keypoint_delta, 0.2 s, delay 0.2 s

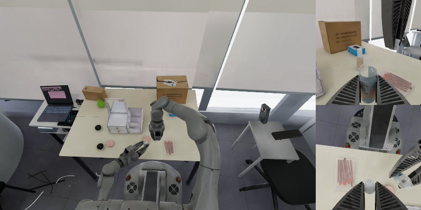R -9 1067 576, -1 100 0, -100 -1 -8, 22. L -90 1136 571, 64 30 71, 74 0 -67, 32. Camera 1264, 0 77 64, 100 0 0

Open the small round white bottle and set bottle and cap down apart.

R513562501494501500507501501 L500525500495500504506500494
